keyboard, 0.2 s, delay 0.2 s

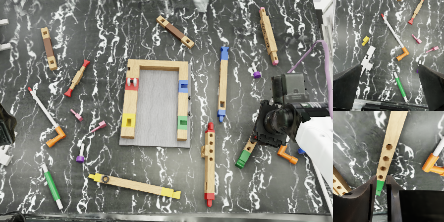R 254 747 199, 1 97 24, 94 7 -32, 15. L -350 566 180, -6 65 75, 99 -6 13, 90. Camera 803, 2 94 34, 100 -2 0

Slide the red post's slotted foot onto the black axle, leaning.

R> a24 r1 s15 q4 j2 x1
